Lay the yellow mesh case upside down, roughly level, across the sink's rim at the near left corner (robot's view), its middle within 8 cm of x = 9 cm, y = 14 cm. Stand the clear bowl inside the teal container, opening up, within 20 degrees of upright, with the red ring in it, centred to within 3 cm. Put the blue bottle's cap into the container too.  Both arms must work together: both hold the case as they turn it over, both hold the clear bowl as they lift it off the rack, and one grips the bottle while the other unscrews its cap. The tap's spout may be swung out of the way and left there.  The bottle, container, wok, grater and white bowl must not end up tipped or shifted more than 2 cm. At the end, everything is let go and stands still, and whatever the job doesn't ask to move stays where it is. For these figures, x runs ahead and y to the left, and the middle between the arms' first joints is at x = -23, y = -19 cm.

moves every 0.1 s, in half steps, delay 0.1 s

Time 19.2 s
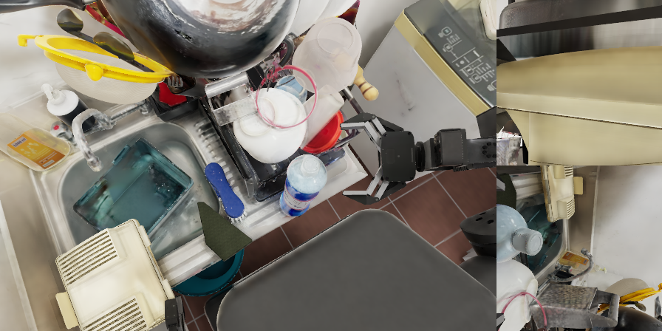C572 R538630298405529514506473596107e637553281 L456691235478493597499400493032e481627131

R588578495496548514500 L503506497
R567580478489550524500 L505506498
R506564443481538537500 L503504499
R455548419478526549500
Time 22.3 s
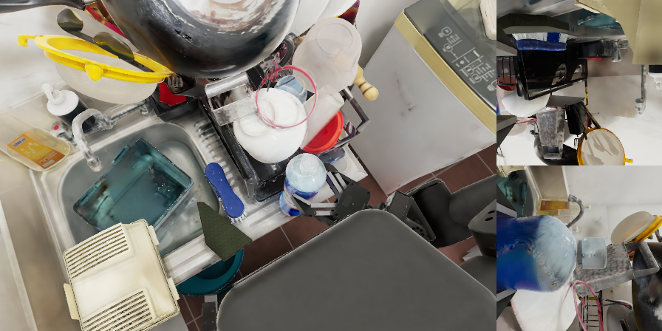C572 R524649294414500551551501586067e636607290 L482670243499480598512403480060e485621128

R499498502502500501484 L544418597531522534500
L544418597531522534500
L547416596533524534500
L547414591529526537500
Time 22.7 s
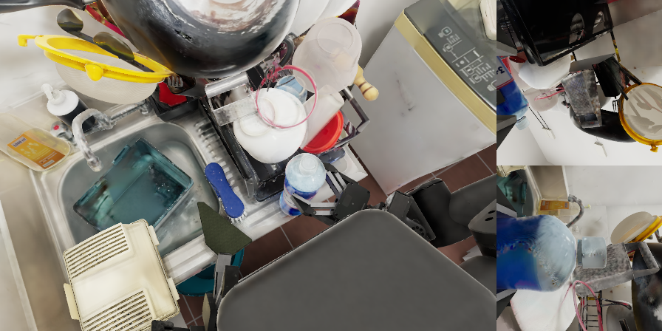C572 R524649294414500551551500586067e636607290 L492654261523463590529415457060e480634137

L547412591528526541500
L547408587524526544500
L548404583521526547500
L549400577518526552500
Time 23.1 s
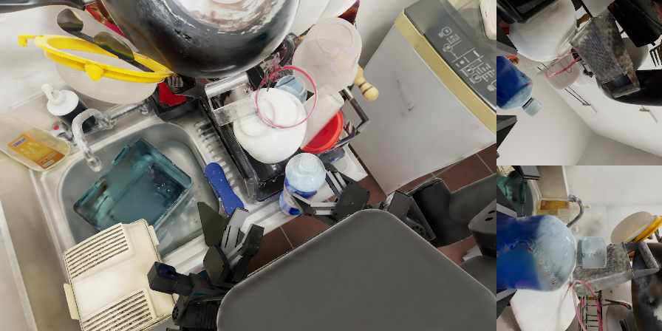C572 R524649295414500551551500586067e636607290 L503638279551463577543433440060e469647153

L550398575516526558500
L546400569515528559500
L544402564514530561500
L538416552512530562500
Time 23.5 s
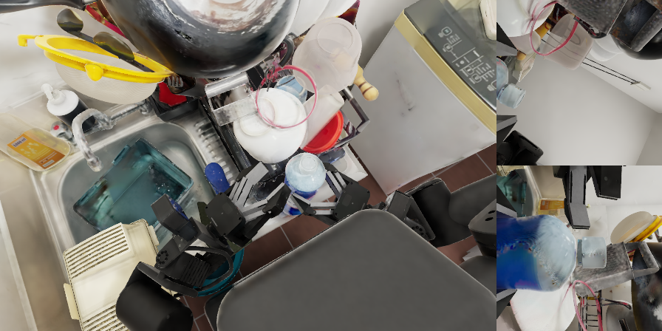C572 R524649295414500551551500586067e636607290 L514623293577487562551455427060e451653181

L533422543512532560500
L526438534509532559500
L521450527504532559500
L518460519502534558500
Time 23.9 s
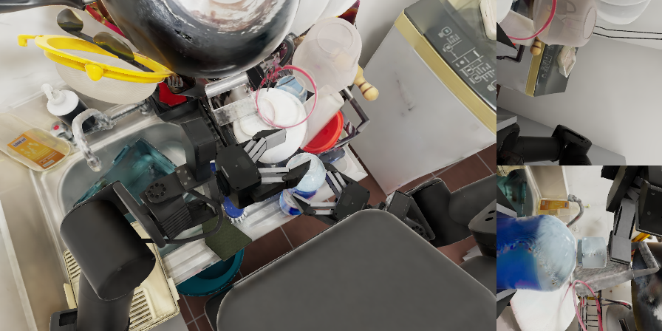C572 R524649295414500551551500586067e636607290 L520614298589522541546476414060e437642220

L517462516502534558500
L518466513501534557500e464320629
L521468512501534557500e476302603
L513476515499532561500
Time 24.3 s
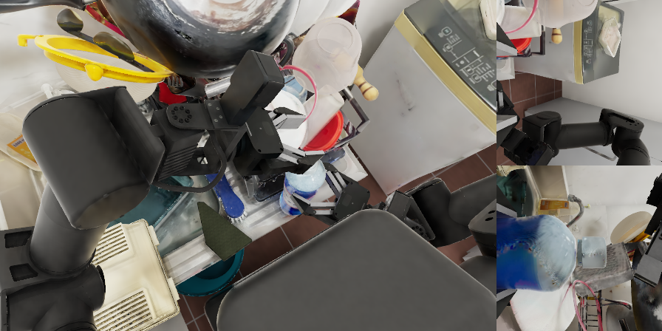C572 R524649295414500551551500586067e636607290 L524609300581556518529488405060e432612247

L515476511500534559500
L513496499506542551500
L509516489508550541500e516362507
L498546475508554526500e499428493
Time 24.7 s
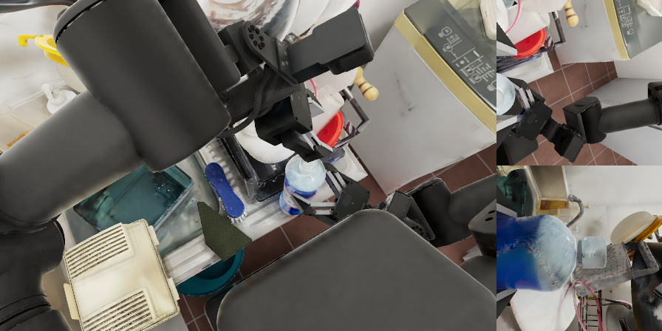C572 R524649295414500551551500586067e636607290 L528609299559580496499495400060e433582256

L489560471511556514500
L488556468506544507500
L494540475503530503500
L499520488502514501500
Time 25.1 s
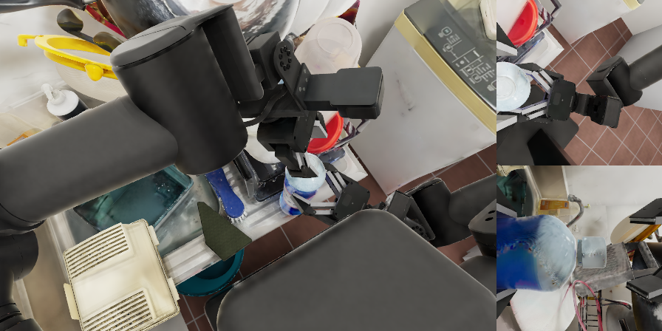C572 R524649295414500551551500586067e636607290 L526618294551585483468501405060e432577255

L500508496
hold
hold
L500520500
L500540500
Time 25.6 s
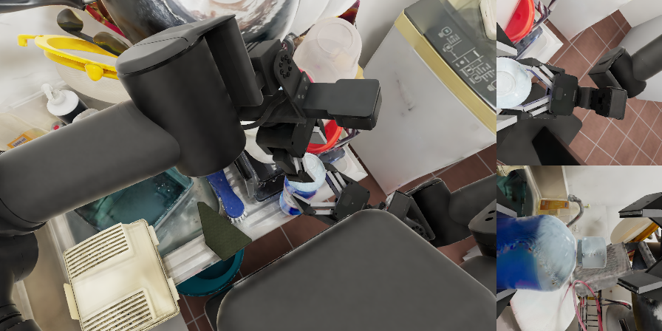C572 R524649295414500551551500586067e636607290 L526620294550585483466501406060e432578255

L500548500
L500546500
L500528500497500501460
L499510497497500501460
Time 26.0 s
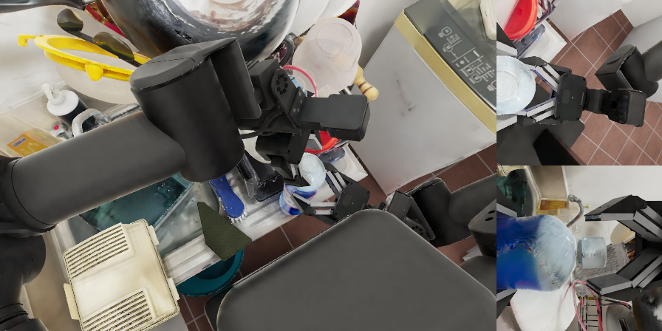C572 R524649295414500551551500586067e636607290 L526629294550585482466500406048e431582255

L500500500500500500470
L501500498500500500488
L501500498500500500488
L501500498500500500488
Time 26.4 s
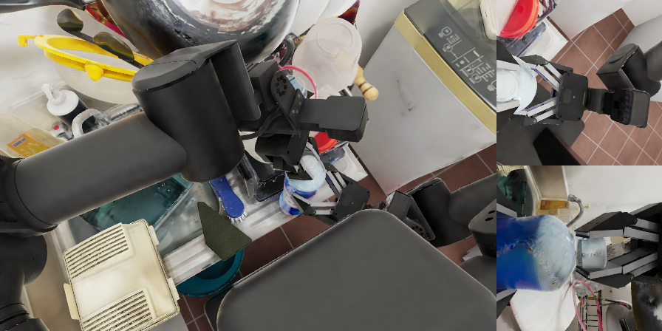C572 R524649295414500551551500586067e636607290 L526629294550585482467500406030e431582255

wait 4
L500500500500488500490
L502498501500474500490
L502498501500458500490
L501498503500448500490
L501496503501444498490
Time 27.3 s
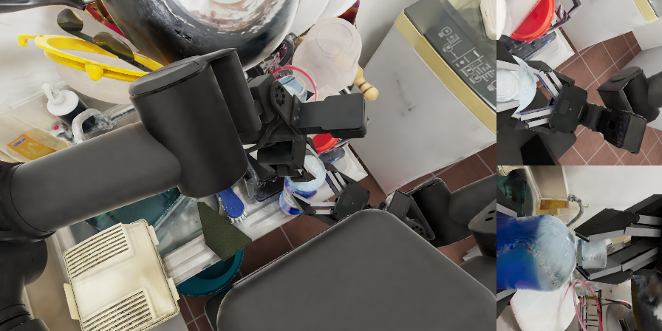C572 R524649295414500551551500586067e636607290 L526629294552585498496500400030e432586255

L501496503501444498490
L502496501499444497490
L505496502498442495490e499482502
L499496506499432497490
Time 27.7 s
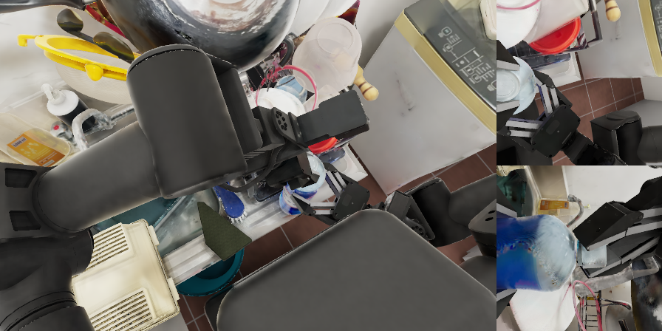C572 R524649295414500551551500586067e636607290 L526629294551584516529501404030e435594257

L495494506497420501490e461412478
L490496507495410502490e464416477
L484496506493404501490e473432481
R497500497 L482498505494410504490e485460489
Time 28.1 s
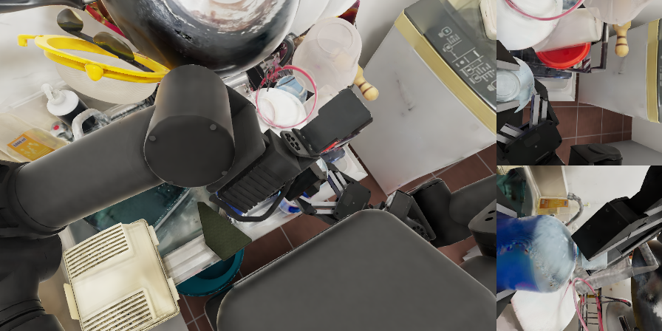C572 R524649295414500552552501586067e636607290 L527628295541584536567499426030e432586255

R497500497 L483498503498424504490
L491502505501454503490
L497502503499472502490
L496488505499486502490e503454499
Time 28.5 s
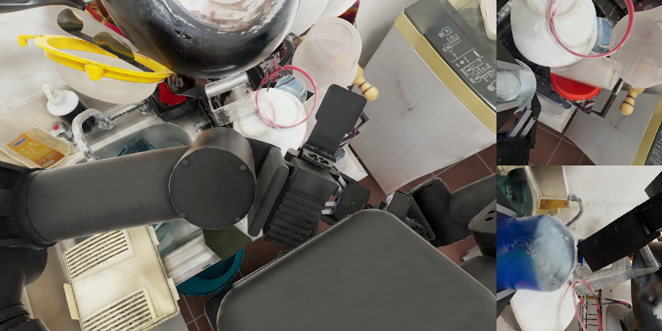C572 R524649295414500551551500586066e636607290 L526627295523585548591499458030e431581254

L496472505e499434493
L495462506
L497466507
L497478507e499468493
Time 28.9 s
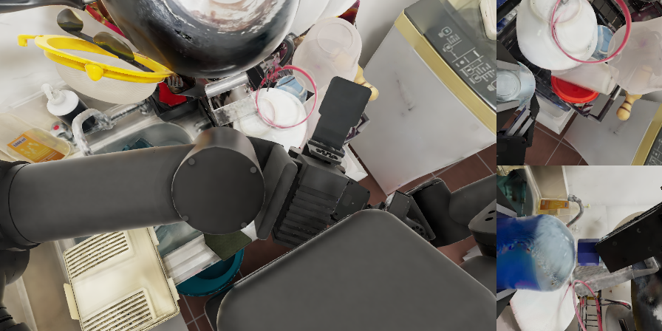C572 R524649295414500551551500586066e636607290 L526622294522585547591499459030e431574254

L499488506e499476493
L496496505
L498500504
L498500504
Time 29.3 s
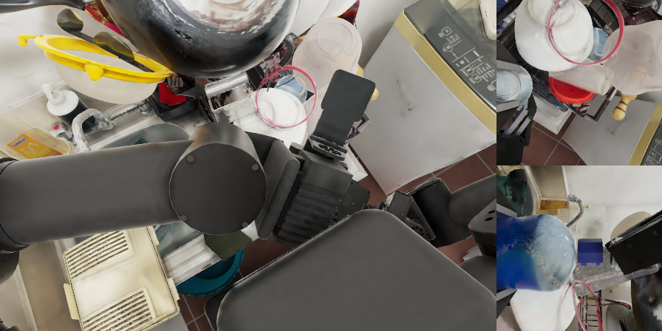C572 R524649294414500551551500586066e636607290 L526621295521585548591500459030e432571253

L498500504
L498498504
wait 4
R500500500500500500540 L476502489
R500500500500500500540 L453504479
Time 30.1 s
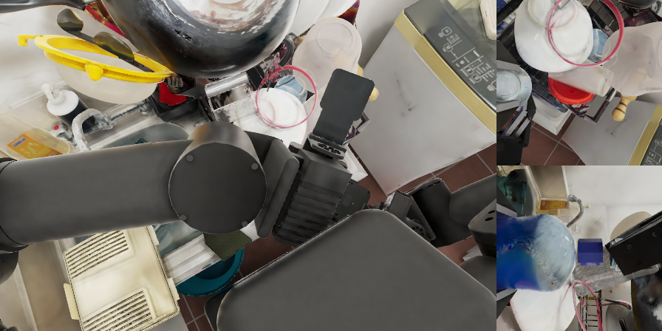C572 R523648294414499551551501586074e636607290 L524621295521585548592500460030e429572251

R501506503499502497532 L424526470495488502490
R503508503500502496513 L406548465489476506490
R525506489 L405576462481460509490e458514457
R549504474 L414590468475450511490e475512473
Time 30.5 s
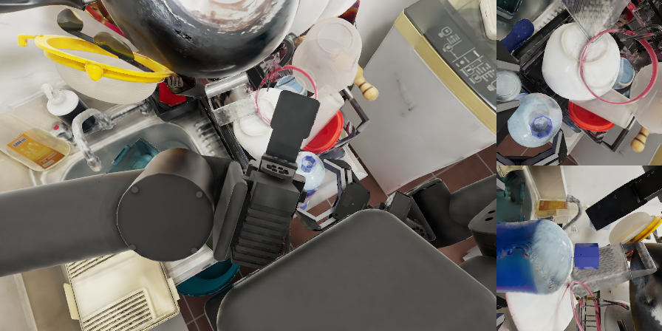C572 R525647294414498551551500586107e637604289 L507629289510589545597501477030e420575244

R574508467499498493500 L416596467472450514490
R586506469499498488500 L416596467472450514490
R572494530497490463500 L418598468473448512490
R548482588496482441500 L418600468473448512490e491524491
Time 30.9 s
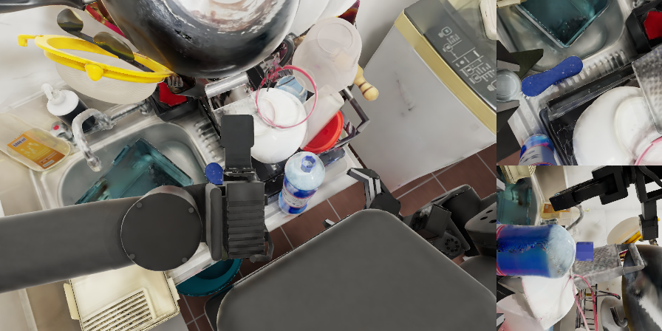C572 R539648290412511546546497589107e640587284 L489648284487595527599509514030e417580240

R541452619505484436500 L417600480478450510490e493516492
R534444619506484439500 L414594496485454513490
R527424606503490444500e420302440 L413592513494458513490
R523410596501496448500e392318438 L418592522500460511490
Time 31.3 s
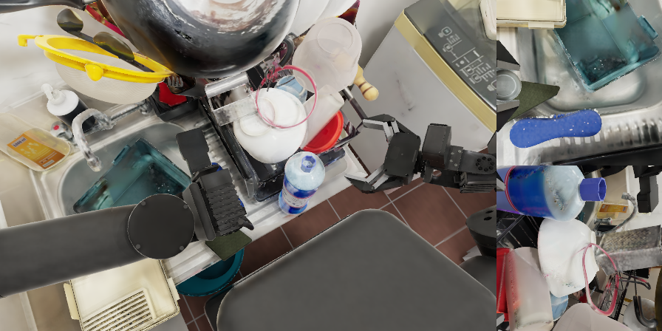C572 R547637315421548538533482592107e634546272 L471667284473596512587519545030e415586239

R516404571498502455500 L421588535507466508490
R514392561499512462500 L424586547514470508490e508522510
R510386557496518465500 L425584550514474508490e513522515
R507386558496518465500 L426580552516480509490
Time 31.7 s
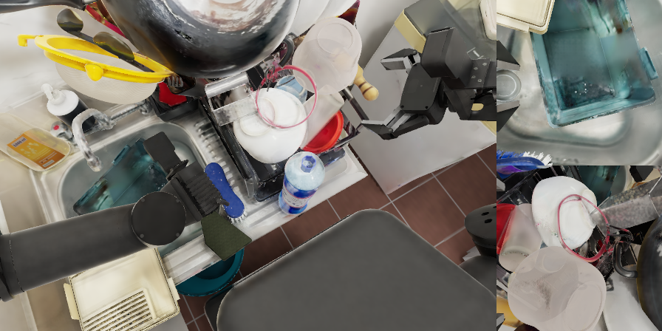C572 R550617329440570540536479591107e611519258 L455684294465593514573518565030e416593239

R471428570484520477500e418468483 L432580548514484504490
R435468581471526491500e453490566 L437580542511488500490
R426496557471516502500 L443576540511492496490
R446510537479510504500 L447574535510496493490
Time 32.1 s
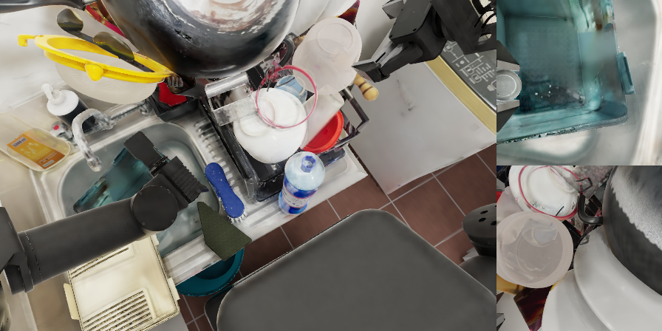C572 R541606343453581536549490587107e595512256 L442699305464591521567510573030e418600240

R477514516488506501500e520512548 L451570531508498493490
R494508504e544516529 L454568530506500492490
R496500500 L456568529506502492490e510546492
L456566529506502492490e512548492
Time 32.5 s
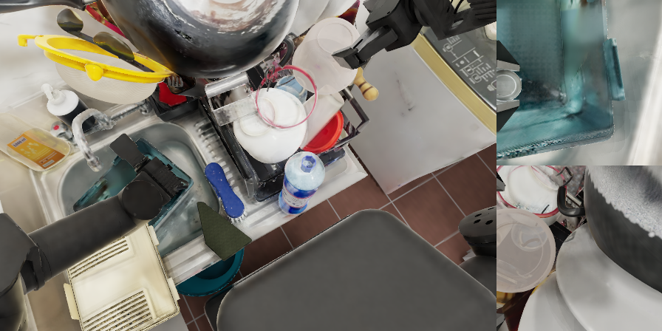C572 R538608345453582533551495586107e596514264 L431713313469591527568501573030e419607239

L460568526505502489490
Re528510510 L458566529507502490490
Re533512510 L467554525506502492490
R496496498 L473544516502500495490
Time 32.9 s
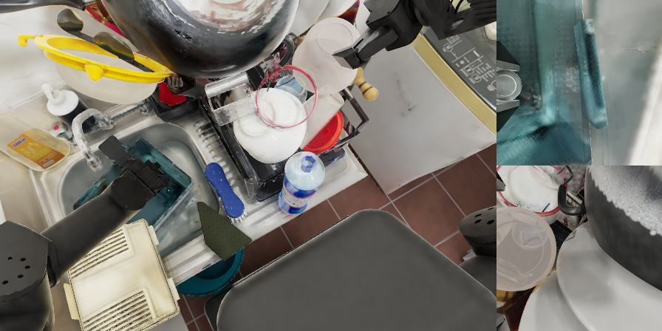C572 R538608345453582533551495586107e598514265 L422725319476591533569492572030e423614239

L490524508502500496518
L502510501501500498518
L507504499498500499514
L504502500
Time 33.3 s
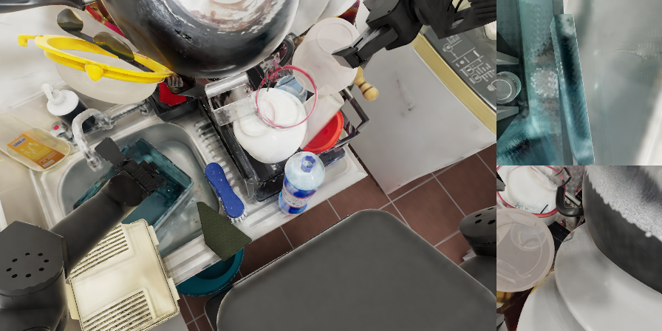C572 R538608345453582533551495586107e599515265 L420728320477591533569491572046e425617240

L506500501
L506500501
L504502500
hold
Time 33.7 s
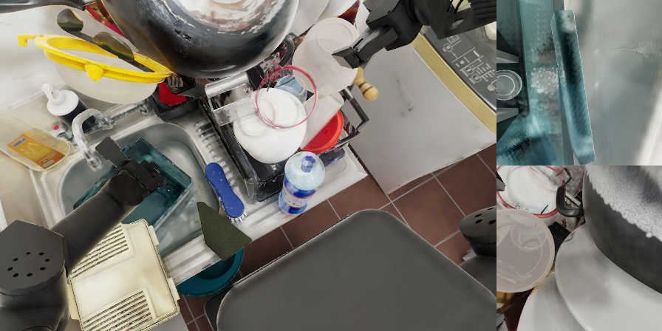C572 R538608345453582533551495586107e600515265 L421728321477592533569491572047e426617241

hold
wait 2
R493516506 L507482490499504513500
R484530511 L515462481495508526500
R480542511500498500500 L528446473493514534500
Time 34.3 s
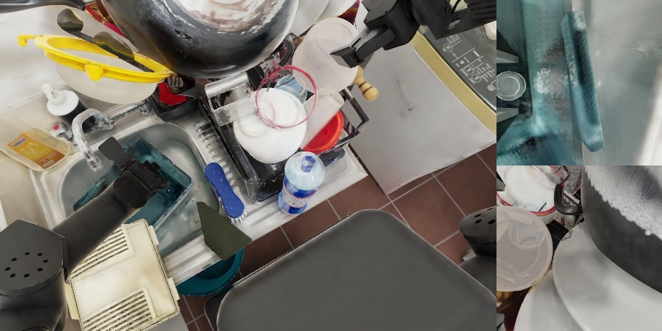C572 R537610347453582534551494586107e600516268 L423725318469590531571500570047e425615241

R480544511503498499500 L527436470492516542500
R481542507 L533430466491518544500
R482542505e503516543 L537426471492520542500e497476507
R490526502500500500495e507514527 L546420470493528536500e489470504
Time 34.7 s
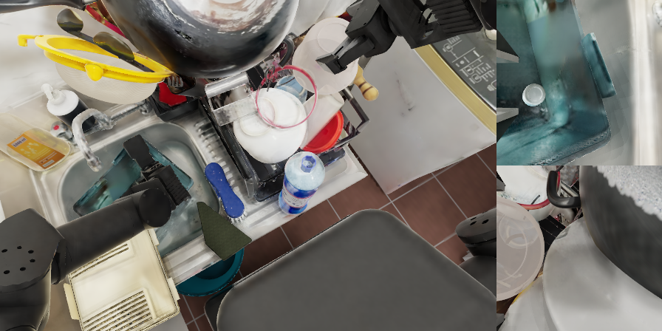C572 R533618349454581536551492586107e598517275 L428710311445577531574529560047e422608242

R496512498499500502495 L551416468493532530500
R499504497500500500490 L557404471494542524500
R501504498498500499490 L563400476493548516500
R502504496498500499490 L564394479497550512500
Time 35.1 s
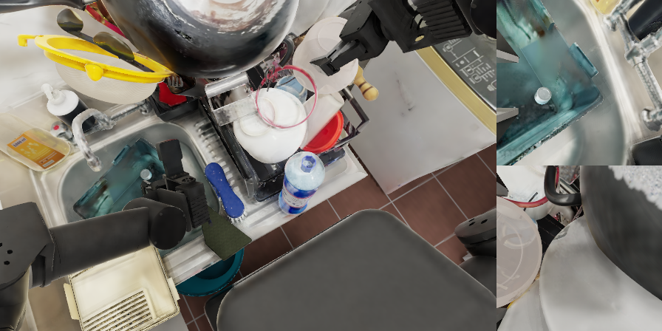C572 R533619350453581536551492586101e599519277 L441692305443570543582545535047e420597243

R500504496498500499495 L567392482499550506500
R501504498498500499495 L568392485505546502540
R501504498498500499495 L571390493513542501540
R501502498500500500505 L576396492519536497540
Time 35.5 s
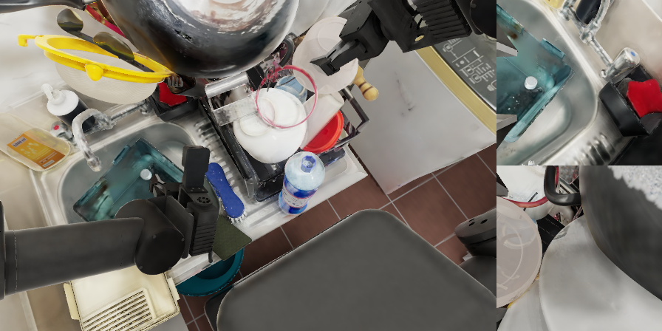C572 R532619350453581536551492586101e599519277 L456671301459566562588547507078e417582240

R502502496 L581396499524534491528
R502502496 L581398499526530490517
L582396502529528489507e488480477
L583398500527528488500e489486480
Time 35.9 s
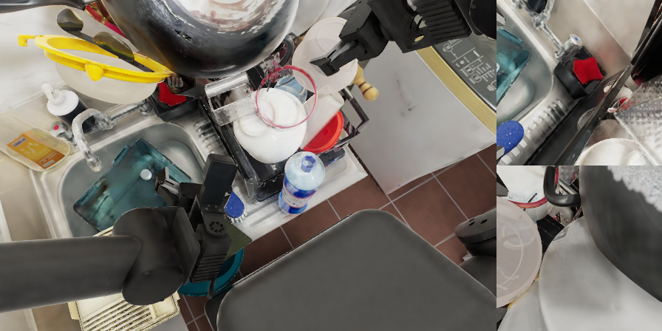C572 R532619349453581536551492586101e599519277 L474650301480555581591542494106e415574237

L583400500528528486500
L585400501528530486500
L585402501528528486500
L591408512533524480500
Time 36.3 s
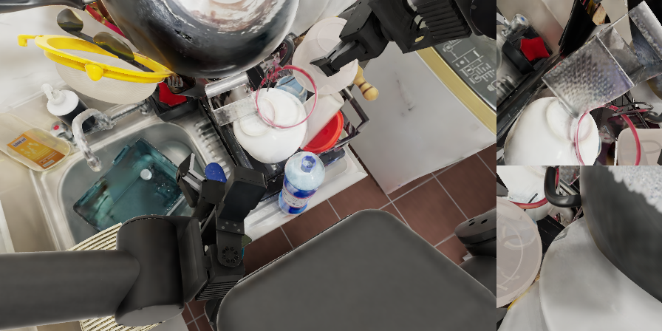C572 R532619349453581536551492586101e599519277 L491630302502538593592535484106e415573236

L601418519534524474500e511542529
L606440528532518464500e521584547
L609450536532514453500
L611468545528512453500
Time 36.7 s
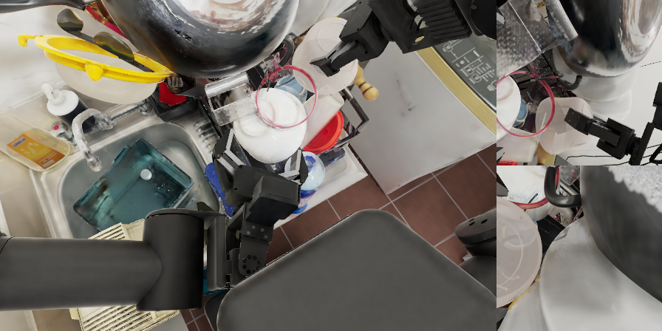C572 R532619349453581536551492586101e599519277 L512613308521507597596517478106e420583244

L610474554527512455500
L586494576506506476500e563596539
L562516596484500497500e552558530
L531504582482496501500
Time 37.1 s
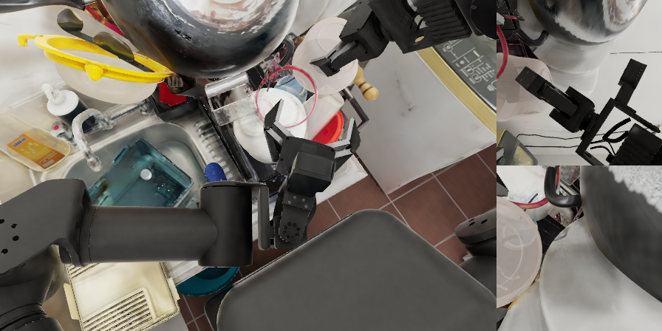C572 R532619349453581536551492586101e599519277 L530612324526499597597502475106e432598254

L521500556487500505500
L509498528496500505500
L502494510e504506502
Le499512497
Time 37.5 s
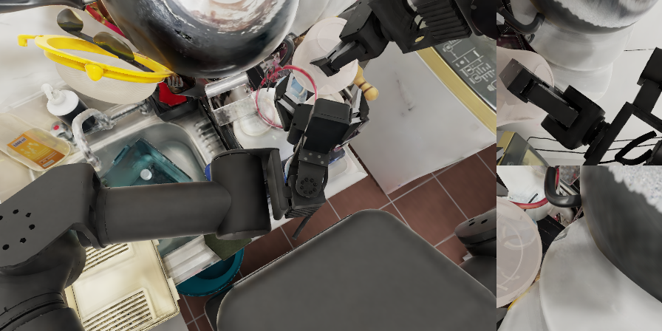C572 R532619349453581536551492586101e599519277 L533612331525505597597503475106e436599257

hold
hold
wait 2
L502500514
L507500527
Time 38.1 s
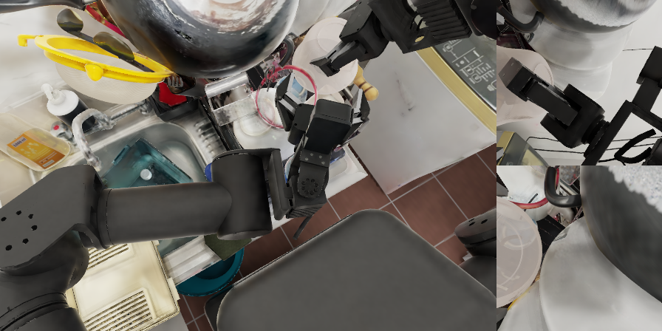C572 R532619349453581536551492586101e599519277 L533612332525505597597503475106e437600257

L511500534
L513500534
L512500536e518524504
L512500536e518528504
